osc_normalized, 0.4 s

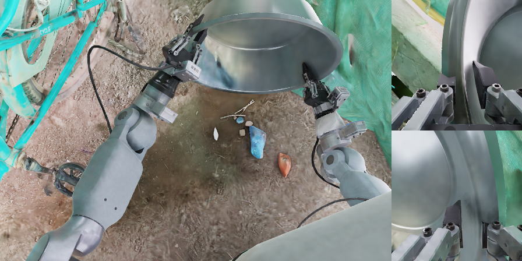R 470 -392 164, 99 -11 -5, -12 -86 -49, 15. L 580 -123 383, 56 -78 27, -46 -57 -69, 18. Camera 120 68 1195, 26 -10 -96, -35 -94 0

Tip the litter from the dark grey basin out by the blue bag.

[0.003, 0.000, -0.002, 0.000, 0.000, 0.000, 1.00, -0.001, 0.002, 0.000, 0.000, 0.000, 0.000, 0.99]
